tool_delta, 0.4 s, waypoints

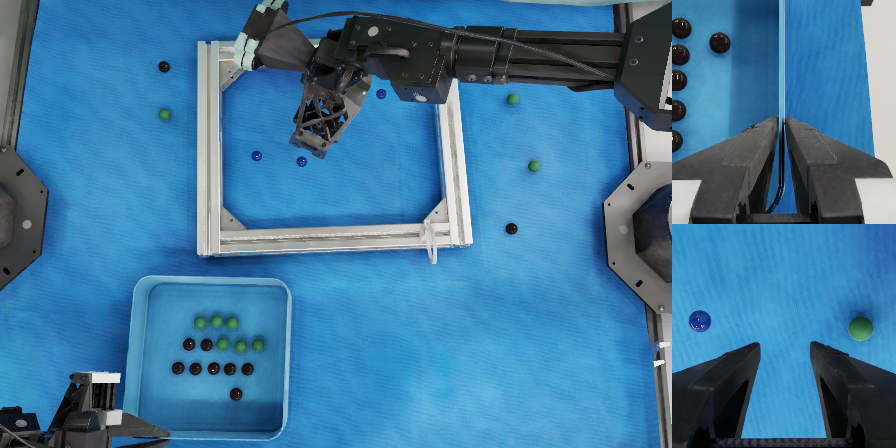R 5 734 309, -17 98 8, 40 0 92, 28. L -184 730 -96, 73 68 -1, -2 0 -100, 3. Camera 791, 3 98 21, 100 -3 0

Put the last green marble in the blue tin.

R495548510500501501501 L500500500500500500497
